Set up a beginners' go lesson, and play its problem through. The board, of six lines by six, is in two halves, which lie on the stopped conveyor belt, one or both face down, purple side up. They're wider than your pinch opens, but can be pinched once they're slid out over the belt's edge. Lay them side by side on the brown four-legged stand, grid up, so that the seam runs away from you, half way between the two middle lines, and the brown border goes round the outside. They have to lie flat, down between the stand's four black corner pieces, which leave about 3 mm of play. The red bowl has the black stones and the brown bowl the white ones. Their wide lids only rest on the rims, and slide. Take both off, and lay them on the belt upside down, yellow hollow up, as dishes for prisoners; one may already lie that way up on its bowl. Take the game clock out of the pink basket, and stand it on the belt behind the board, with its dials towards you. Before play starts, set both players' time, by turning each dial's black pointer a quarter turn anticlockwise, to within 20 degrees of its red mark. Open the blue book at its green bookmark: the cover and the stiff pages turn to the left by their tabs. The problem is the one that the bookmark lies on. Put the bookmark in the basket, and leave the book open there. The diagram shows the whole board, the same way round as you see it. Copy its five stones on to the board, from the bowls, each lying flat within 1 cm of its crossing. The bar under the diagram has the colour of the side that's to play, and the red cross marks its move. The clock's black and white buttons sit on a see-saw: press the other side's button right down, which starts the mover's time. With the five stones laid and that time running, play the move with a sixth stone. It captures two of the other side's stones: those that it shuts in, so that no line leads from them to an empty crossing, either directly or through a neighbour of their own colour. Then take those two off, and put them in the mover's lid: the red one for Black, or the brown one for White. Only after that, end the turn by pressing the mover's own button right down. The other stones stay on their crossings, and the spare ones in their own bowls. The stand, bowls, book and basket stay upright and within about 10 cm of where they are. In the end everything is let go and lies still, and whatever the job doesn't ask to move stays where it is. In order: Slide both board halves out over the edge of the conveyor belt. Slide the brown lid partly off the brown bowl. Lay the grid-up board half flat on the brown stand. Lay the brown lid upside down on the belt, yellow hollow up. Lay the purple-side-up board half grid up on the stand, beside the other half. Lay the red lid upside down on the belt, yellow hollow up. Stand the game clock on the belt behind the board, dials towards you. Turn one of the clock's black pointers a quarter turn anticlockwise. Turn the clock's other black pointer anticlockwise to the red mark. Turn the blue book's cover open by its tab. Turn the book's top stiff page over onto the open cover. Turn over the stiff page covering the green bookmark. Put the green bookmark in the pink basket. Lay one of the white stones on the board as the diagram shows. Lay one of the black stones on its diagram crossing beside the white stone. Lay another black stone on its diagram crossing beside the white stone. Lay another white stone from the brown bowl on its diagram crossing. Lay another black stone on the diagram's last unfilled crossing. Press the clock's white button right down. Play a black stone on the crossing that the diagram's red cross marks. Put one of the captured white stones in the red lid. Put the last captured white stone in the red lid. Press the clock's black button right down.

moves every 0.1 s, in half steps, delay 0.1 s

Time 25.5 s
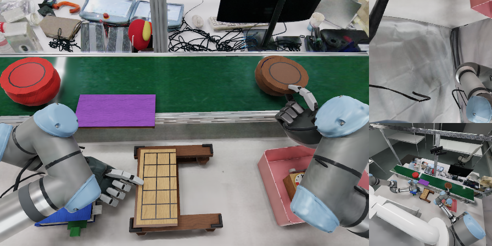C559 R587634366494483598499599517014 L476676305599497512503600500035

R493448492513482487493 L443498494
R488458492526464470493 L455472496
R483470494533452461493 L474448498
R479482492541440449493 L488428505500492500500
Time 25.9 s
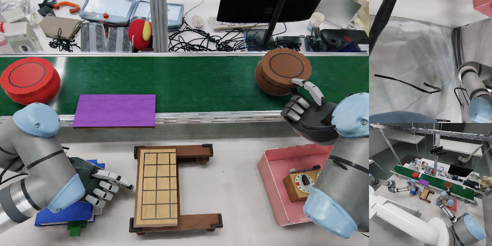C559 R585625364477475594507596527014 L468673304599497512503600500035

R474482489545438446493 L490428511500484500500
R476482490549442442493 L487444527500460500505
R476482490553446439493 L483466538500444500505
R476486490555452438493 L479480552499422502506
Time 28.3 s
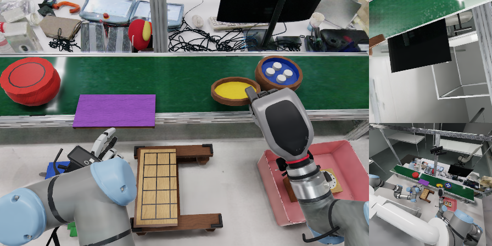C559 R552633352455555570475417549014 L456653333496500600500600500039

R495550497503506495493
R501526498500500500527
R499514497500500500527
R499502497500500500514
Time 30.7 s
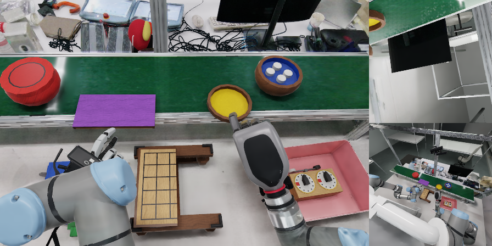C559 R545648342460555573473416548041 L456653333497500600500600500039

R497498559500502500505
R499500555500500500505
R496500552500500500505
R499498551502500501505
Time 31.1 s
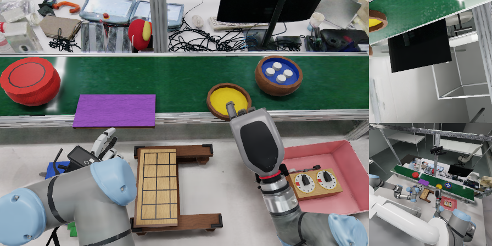C559 R544647351460555574474416548041 L456653333497500600500600500039

R498498544500500500505
R499500538500500500505
R500500522501500498505
R501500512501500498505
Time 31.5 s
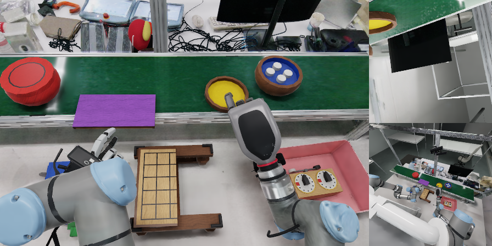C559 R544647358460555573474416548041 L456653333497500600500600500039

R501498503500500500505
R503498504500500500505
R501496503502500501505
R502496501502500501505
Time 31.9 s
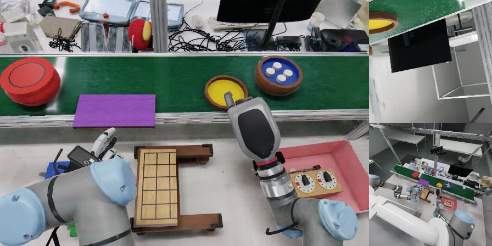C559 R544647359460555573474416548041 L456653333497500600500600500039

R502500501500500500505
R502502501500500500505
R500500500500500500505
R500498500500500500505
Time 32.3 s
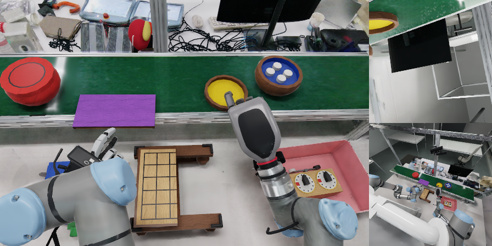C559 R544647359460554574474416548041 L456653333497500600500600500039

R500500500500500500505
R500500500500500500505
R500500500500500500505
R500502500500500500505
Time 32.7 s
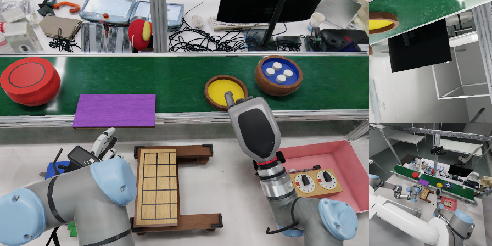C559 R544647359460554574474416548041 L456653333497500600500600500039

hold
hold
hold
hold
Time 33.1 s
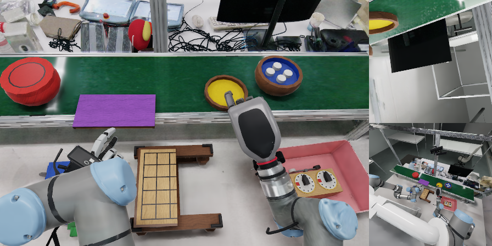C559 R544647359460554574474416548041 L456653333497500600500600500040

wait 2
R501494485 L497500514
R503490472 L497500528
R501460467 L497500546
R500434473 L498500553
R494422477496492504500 L497498550
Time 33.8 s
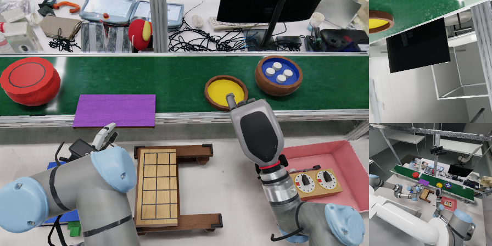C559 R544643355460554574474416547041 L456653339497500600500600500040

R489432477493484510500 L497500541
R475458474484464523500 L500500522500500500460
R467478468479450534500 L500500509500498500460
R459494462466438541500 L500500500500500500489
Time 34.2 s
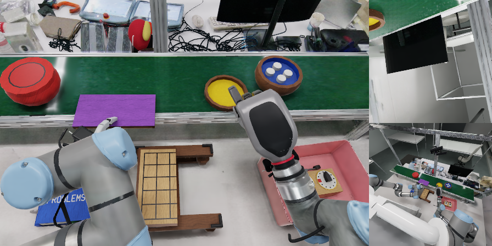C559 R541632350445554563475417549041 L456653345497500600500600500015

R455496460459436542500 L500500500500500500494
R453498459449436539500 L501502498499500502494
R453498459444436537500 L500500500500500500494
R454498457437440531500
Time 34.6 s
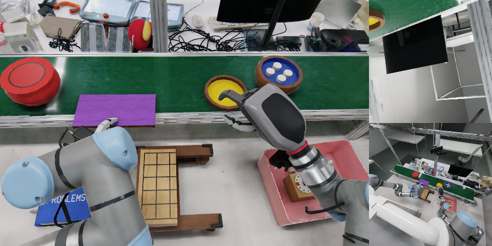C559 R533632343414547520473425561041 L456653345496500600500600500013

R453496459432442529500
R452496458423448524500
R453496461419452522500
R453496459414460520506
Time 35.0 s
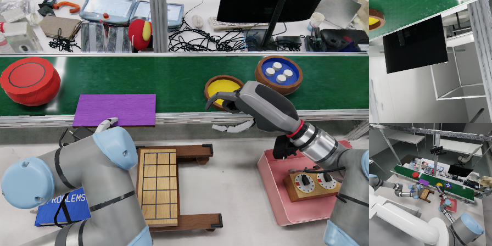C559 R524631335409528470460451577041 L456653345496500600500600500013

R455498460411464516506
R454496462409470513507
R456496462408474510507
R456496462407482507506
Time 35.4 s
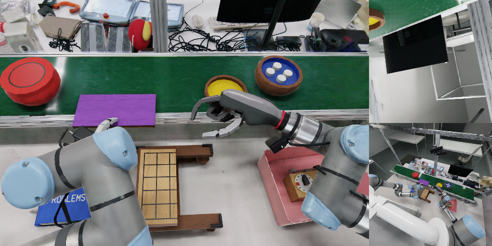C559 R516631328417493444444493583043 L456653345496500600500600500013

R458498463404486504506
R457498465403494501505
R457498461403496498505
R460498464410502497505
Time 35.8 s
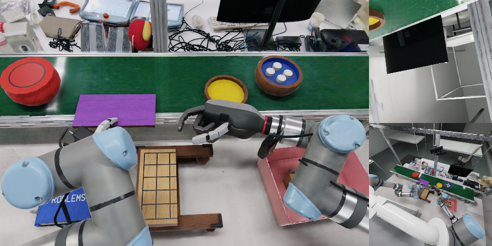C559 R509631322422459453438539569044 L456653345497500600500600500013

R462496465417502496505
R470496474441504497505
R480496481461502498505
R490498488485500499505
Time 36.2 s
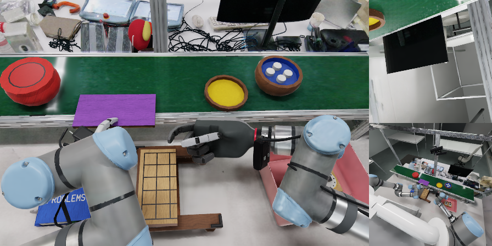C559 R503631317420444478441567544045 L456653345497500600500600500013

R495498493493500501505
R498498495500500500505
R499498497500500500505
R499500497500498500505
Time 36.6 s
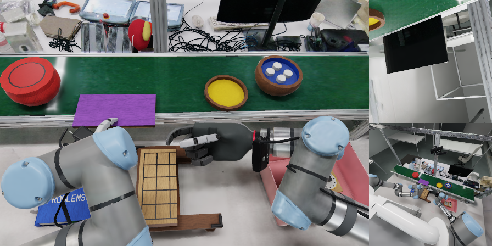C559 R502630316420443481441570541045 L456653345497500600500600500013

R499500497500498500505
R500498500500500500505
R499498502500500500505
R499498502500500500505
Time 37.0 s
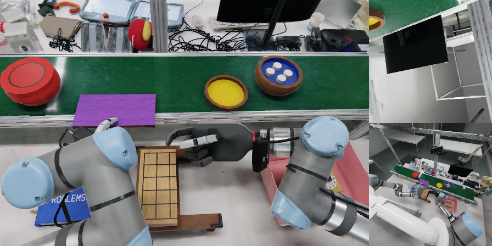C559 R502631315420443481441570541045 L456653345497500600500600500013

R500500500500500500505
R500500500500500500505
R500500500500500500505
R500502500500500500505
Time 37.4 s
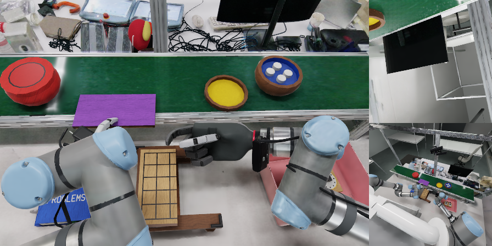C559 R502630316420443481441569541045 L456653345497500600500600500013

R500502500500500500505
R500500500500500500505
R500500500500500500505
R500500500500500500505 L500484496
R500500500500500500505 L499468493
R500500500500500500505 L503442486504514502494
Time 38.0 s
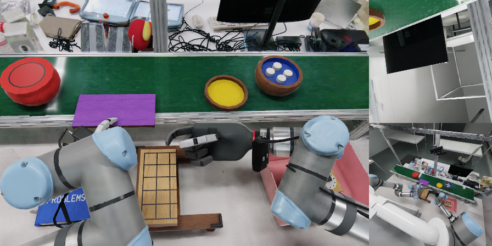C559 R502630316420443481441569541045 L456652345497500600500600500013

R500500500500500500505 L507426486510530503494
R500500500500500500505 L509416478518556504494
R500500500500500500505 L510418476523572507494
R500500500500500500505 L512418472532584512494
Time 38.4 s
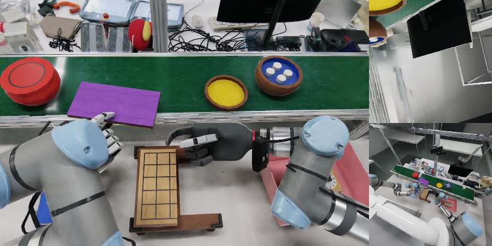C559 R502630316420443481441569541045 L457639341520493598499600507013

R500500500500500500505 L511418474538586513494
R500500500500500500505 L510424471545584513494
R500500500500500500505 L511428474547582513494
R500500500500500500505 L512436472554578513494
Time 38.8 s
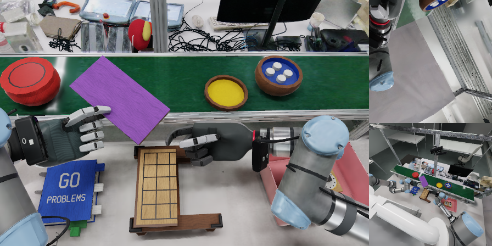C559 R502630316420443481441569541045 L459624336568476569502595532013

R500500500500500500505 L511438474558576513494
R500500500500500500505 L512446472564570514494
R500500500500500500505 L510450476569566514494
R500500500500500500505 L510458476573560514494
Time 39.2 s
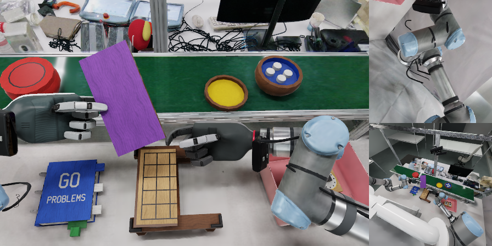C559 R502630316420443481441569541045 L462613331592466518516577561013

R500500500500500500505 L509462478575558515494
R500500500500500500505 L510468476578554514494
R500500500500500500505 L509472478580550511494
R500500500500500500505 L510476476582544510494
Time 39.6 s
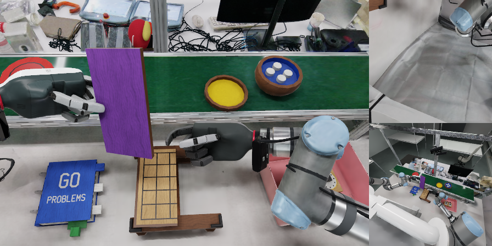C559 R502630316420443481441569541045 L464606326593478469538544581013

L509480478585540509494
L510484476589536509494
L510484476591534505494
L510490476592530504494
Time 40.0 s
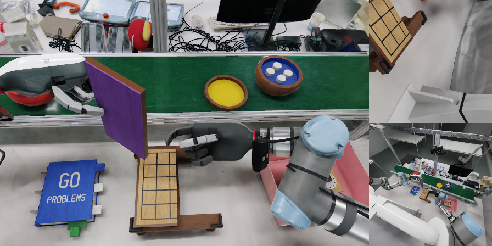C559 R502630316420443481441569541045 L465603322581508442558501582013

L511492479593526502494
L512496477594522500494
L513500475592518499494
L512506477594514496494
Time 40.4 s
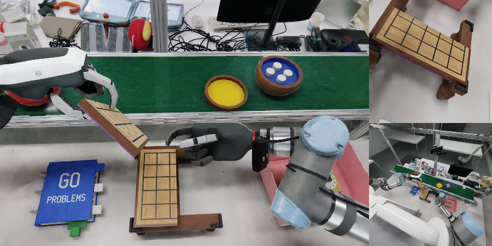C559 R502630316420443481441569541045 L467601317571544446570459558013

L512508477595512494494
L512512477595508489494
L513514475595506489494
L511520474595502485494
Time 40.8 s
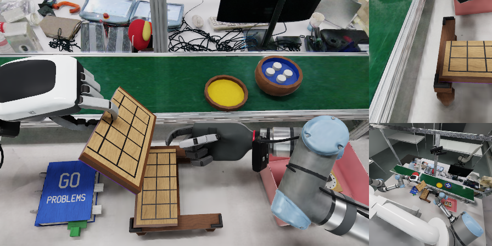C559 R502630316420443481441569541045 L469603313571566475570432519013

L511520474596502483494
L509524478588500481494
L509524482580498484494
L507520486557498488494
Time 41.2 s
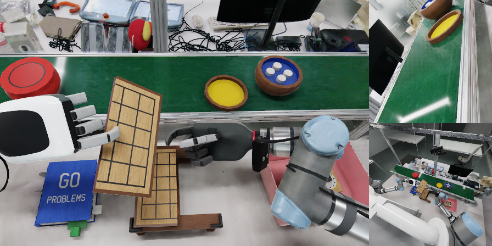C559 R502630316420443481441569541045 L471607309578562513563426475013

L504514491538500492494
L502506496515500496494
L501504498505500498494
hold
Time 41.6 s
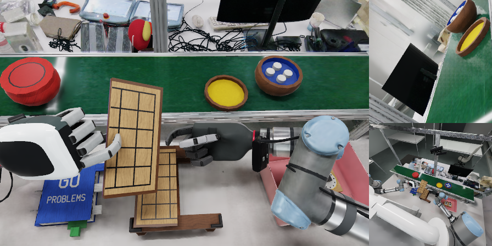C559 R502630316420443481441569541045 L471609307580553527560431460013

hold
hold
R488490496
R478482496
R462468492499502497500
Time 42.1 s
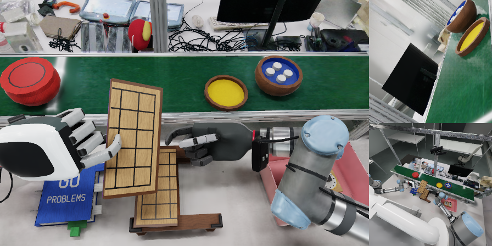C559 R501630316420443481441570541045 L471609307580553527560431460013

R453464490
R451462487
R456468489
R463474488
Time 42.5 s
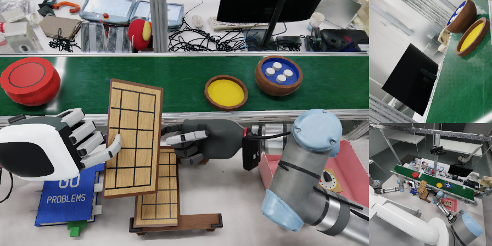C559 R493624314419444482442571541045 L472609307580553527559430460013

R467476490
R479486492500500500460
R488492496500500500460
R499498497500500500479
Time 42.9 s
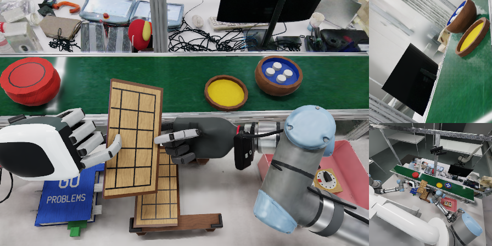C559 R489620313419444482442571541021 L472609307580553527559430460013

R499498497500498500494
R499498497500498500494
R499500497500498500494
R498498499
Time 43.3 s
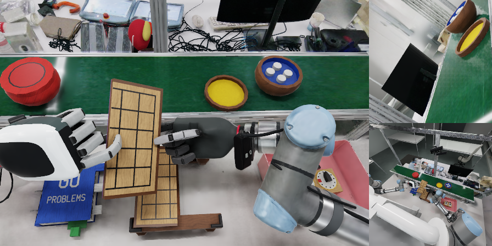C559 R489620313419445482442571541013 L472609307580553527559430460013

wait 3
L500500500500500500540
L500500500500500500540
L500500500500500500525
L500500500500500500510
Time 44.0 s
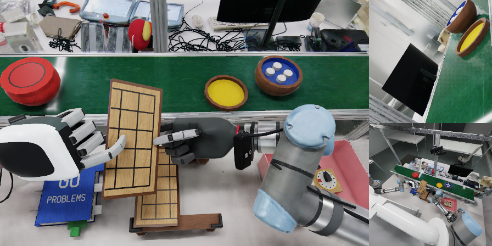C559 R488620313419444481442571541013 L472609307580553527559430460036

L500500500500500500506
L500500500500500500505
L500500500500500500505
L500500500500500500505
L488492496500500500505
L475484492500500500505
L446464482502500501505
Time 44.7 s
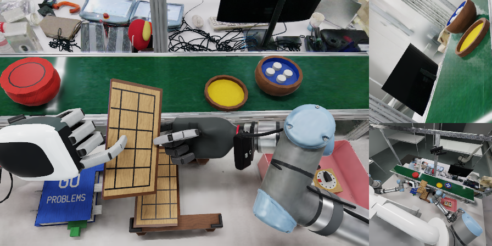C559 R488620313419444481442571541013 L471608307580553527559430460040

L428452475502500501505
L431454477500500500505
L450466484500500500505
L477482493500500500505
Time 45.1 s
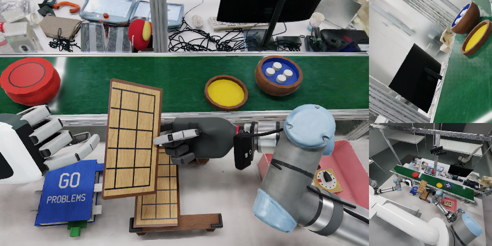C559 R488620313419444481442571541013 L460601303580553527559430460040

L490490497502500501505
hold
hold
hold
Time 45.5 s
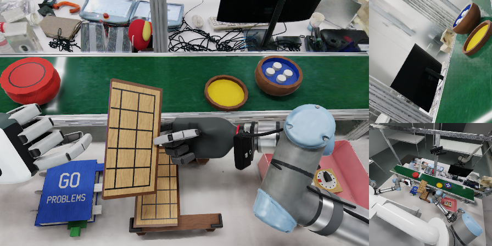C559 R488620313419444481442571541013 L458600303580553527560431459040

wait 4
R511510496498502495494 L489504513496494504500
R522520491494502490494 L477506524491490509500
R554546478487506473494 L448512559478478522500
R578568470479506462494 L427516584468470533500
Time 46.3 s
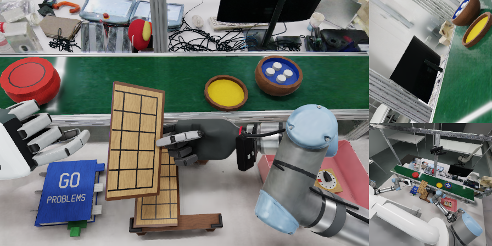C559 R491623312416448483446574540013 L455600306577558528564432465040

R603586460474508449494 L406518607454458542500
R610594459471510445494 L401520614453454541500
R614596454470510443494 L396520618449448539500
R614598454470510443494 L397520621449448535500
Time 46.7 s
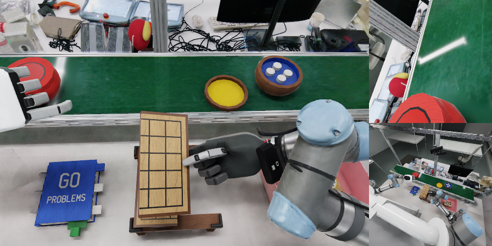C559 R509638305403475495474592528013 L438604325551582526584446502040

R605594465472508448494 L398518619447444530505
R594594478475508452494 L397522621446442527505
R563586513483506467494 L397524621446440522518
R539580538488504479494 L396522623446438518518
